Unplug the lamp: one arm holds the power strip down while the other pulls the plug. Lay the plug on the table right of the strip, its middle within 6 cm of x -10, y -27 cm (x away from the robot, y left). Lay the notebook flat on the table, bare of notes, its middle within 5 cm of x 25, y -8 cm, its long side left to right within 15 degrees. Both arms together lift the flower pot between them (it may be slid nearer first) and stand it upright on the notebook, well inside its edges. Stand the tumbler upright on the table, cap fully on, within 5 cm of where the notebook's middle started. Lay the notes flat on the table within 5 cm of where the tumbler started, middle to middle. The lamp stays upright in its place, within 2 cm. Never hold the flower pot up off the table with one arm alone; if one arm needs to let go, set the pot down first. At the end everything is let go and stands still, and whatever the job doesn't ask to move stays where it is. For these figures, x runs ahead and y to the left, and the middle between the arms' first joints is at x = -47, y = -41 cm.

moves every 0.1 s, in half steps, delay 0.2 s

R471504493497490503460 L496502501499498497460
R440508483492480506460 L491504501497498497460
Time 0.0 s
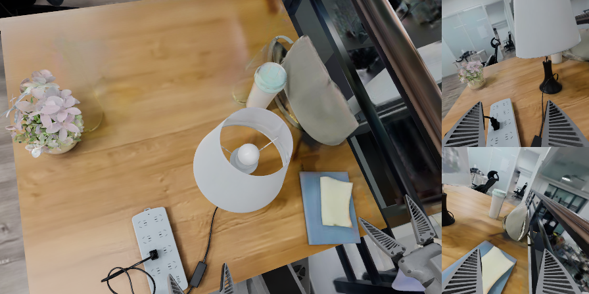C569 R633680281471538588585468542118e663642120 L514680242474537589595527517119e504617092

R456504488494486504460 L493500502499498497460
R457502490496484505460 L495500503497498497461e521518488
R438506484491478508460 L491502501496496494470e526522485
R432508482491478508460 L487500502497496495492
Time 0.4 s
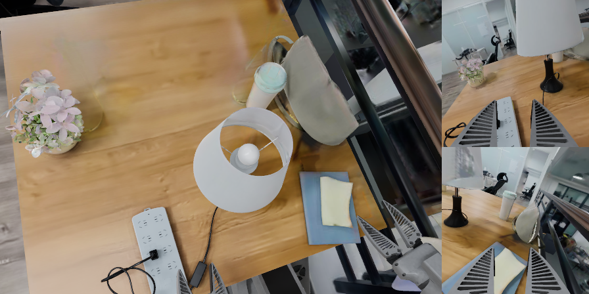C569 R625681278461540583581472552055e665644121 L514681242474539588595525517055e505618091

R432502484494478506472 L486498504497496495500
R428506481491476508491 L489502503496496494500
R428508483491476508500 L487500502495496496500
R432506484494476506500 L484502503496494494500e513526500
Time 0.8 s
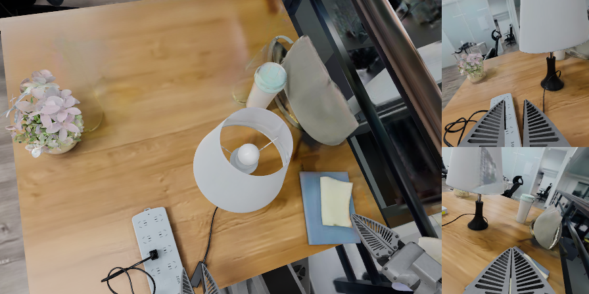C569 R609683273445543571572481567000e669652128 L512682242473544586596521519035e508622090

R428506483491476508500 L484502503496494494500e512530502
R430506484491476508500e502554558 L484498505497496495500
R427504485494476506500 L484498503496496494500
R427506487494478506500 L487502502496496494500
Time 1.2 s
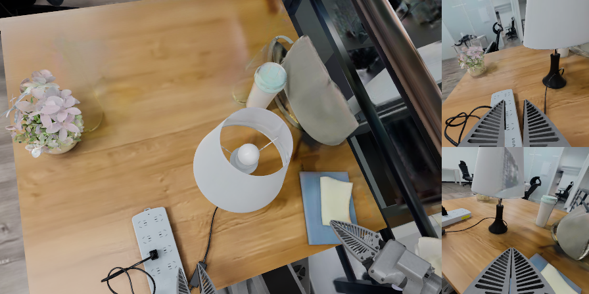C569 R596685269432544558560489579000e671662138 L509683242472548583596518521035e509626090

R425508486494478506500 L484500505495494496500
R452504493496488505500 L488498505e483504513
R454504493497490503500 L487494506499498497500e481496513
R436508490494486504500 L491502503497498495500
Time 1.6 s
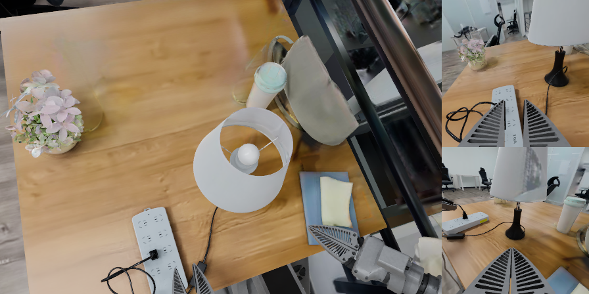C569 R583687267423544547550494587000e671670149 L507684242472553580596515524035e509630092

R427510491496484505500 L485506501496496494500
R454504498499490502500 L489500503
R454506498499490502500 L487500502496496499500e480498517
R437510494497488501500 L487504502495496496500e475496519
